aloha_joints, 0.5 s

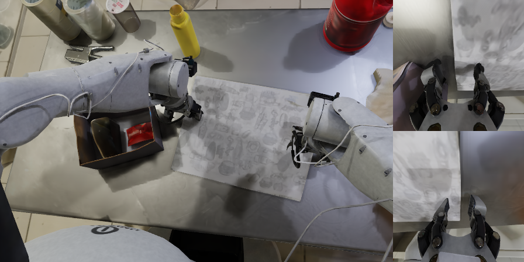R joints -31 -22 14 -104 0 49 63, 340 -332 19, 0 0 -100, -24 -97 0, 47. L joints 168 98 -129 -60 -68 29 -40, 438 11 16, 0 -1 -100, -17 -99 1, 69. Camera 158 -195 863, 26 19 -95, 8 -98 -18
[2.936, 1.707, -2.249, -1.050, -1.188, 0.506, -0.692, 0.57, -0.539, -0.380, 0.251, -1.810, 0.004, 0.858, 1.096, 0.39]

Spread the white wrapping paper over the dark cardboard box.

[2.937, 1.712, -2.238, -1.039, -1.191, 0.498, -0.692, 0.55, -0.546, -0.387, 0.247, -1.802, 0.003, 0.855, 1.090, 0.34]
